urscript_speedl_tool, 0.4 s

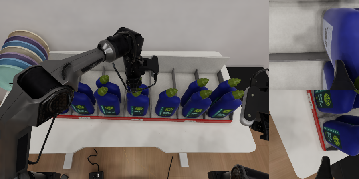R 328 417 177, 0 93 36, 24 -35 90, 60. L 9 537 343, 8 100 -3, -2 -3 -100, 35. Camera 725, 1 86 51, 100 -1 0

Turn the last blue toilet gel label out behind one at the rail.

speedl(in_tool([0.000, 0.000, 0.000, 0.00, 0.00, 0.00]), a=5) # right
rq_move(102) # right
speedl(in_tool([0.004, -0.003, -0.008, 0.01, 0.01, 0.00]), a=5) # left
rq_move(129) # left
